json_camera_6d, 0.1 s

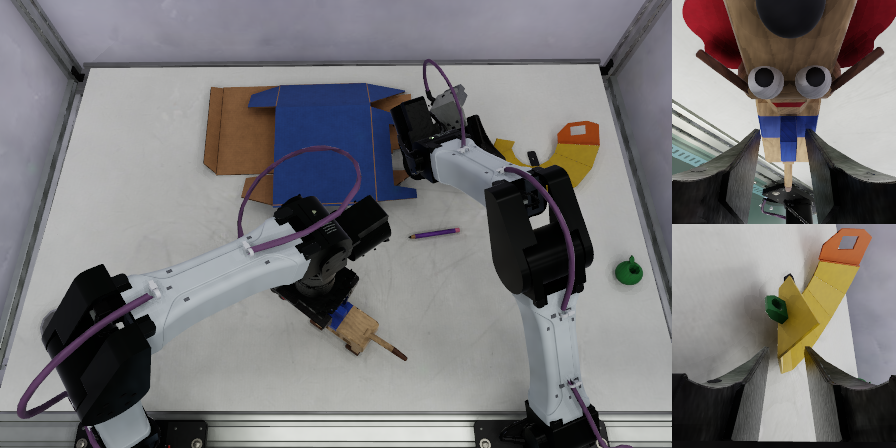R 292 -120 954, 78 -28 55, 55 -10 -83, 30. L -8 129 791, -7 37 92, 60 -73 34, 37. Camera 869, -1 -42 -91
{"right": {"position": [0.292, -0.120, 0.954], "rotation": [-0.291, -0.954, -0.072, 0.548, -0.104, -0.830], "gripper": 0.030}, "left": {"position": [-0.008, 0.129, 0.791], "rotation": [-0.801, -0.573, 0.174, 0.595, -0.729, 0.338], "gripper": 0.037}}

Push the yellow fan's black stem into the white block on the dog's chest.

{"right": {"position": [0.295, -0.114, 0.960], "rotation": [-0.282, -0.957, -0.063, 0.562, -0.112, -0.819], "gripper": 0.030}, "left": {"position": [-0.008, 0.129, 0.791], "rotation": [-0.800, -0.574, 0.174, 0.596, -0.728, 0.338], "gripper": 0.036}}
